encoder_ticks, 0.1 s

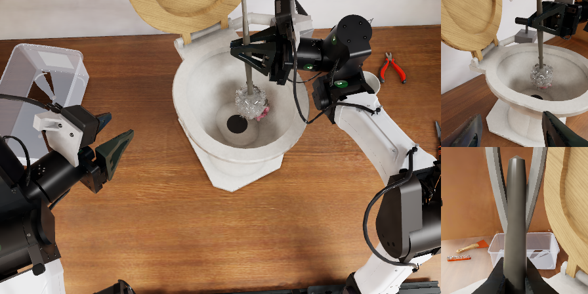R joints 11 106 82 38 -73 16, 428 -3 366, 10 99 7, 99 -9 -7, 12. L joints 21 54 69 -44 59 26, 274 198 382, 72 -64 -27, -66 -75 1, 46. Camera 21 54 901, 38 -3 -92, -5 -100 1
2174,3258,2978,2478,1215,2231,12,2284,2658,2836,1548,2714,2349,46

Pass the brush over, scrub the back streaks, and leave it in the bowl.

2219,3221,3022,2230,1273,1986,0,2284,2658,2836,1548,2714,2349,47
